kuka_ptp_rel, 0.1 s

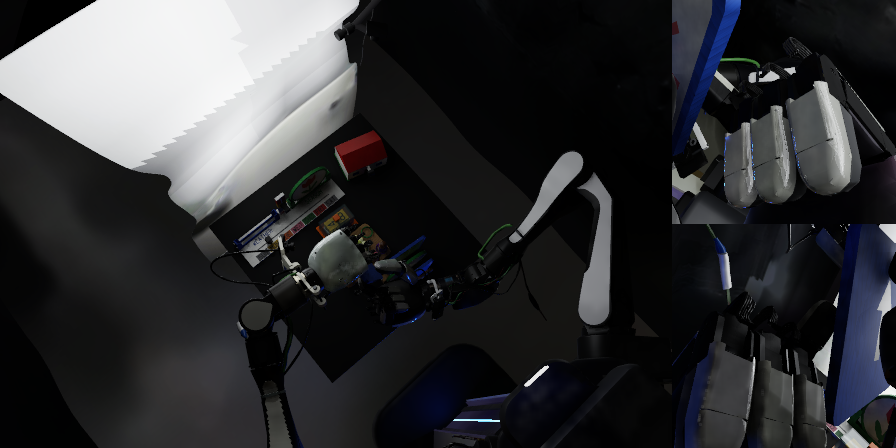R joints -44 -73 35 21 41 94, 337 45 254, 93 10 35, -6 -90 43, 26, tips 40 97 67, 43 46 72, 23 74 5, 38 72 -9, 49 71 -26. L joints -9 -56 72 99 -69 -18, 376 58 282, -41 -35 -84, -7 -91 41, 6, tips 35 -88 71, 34 -55 72, 17 -76 7, 31 -76 -4, 42 -79 -24. Camera 215 248 1392, 21 -19 -96, -68 -74 0

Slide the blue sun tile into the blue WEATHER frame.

R: PTP_REL {A1 -1.39, A2 -0.22, A3 -2.06, A4 1.51, A5 1.99, A6 -2.56}
R: GRIP(32.1)
L: GRIP(0.0)
